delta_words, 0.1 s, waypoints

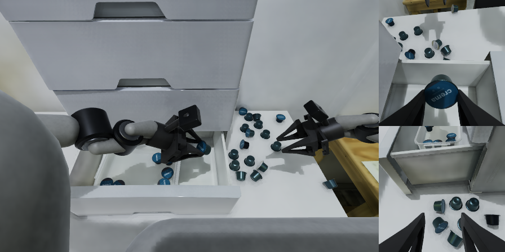R 266 414 331, -87 50 -1, 0 3 100, 40. L 24 382 295, 81 56 14, 7 14 -99, 36. Base. Camera 589, 0 72 70, 100 0 0

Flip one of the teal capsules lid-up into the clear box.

R right 17 down 19 away 25 tipright 12 open 5 L left 43 down 6 away 3 tipaway 2 ccw 2 tipleft 12 close 4 B500500500
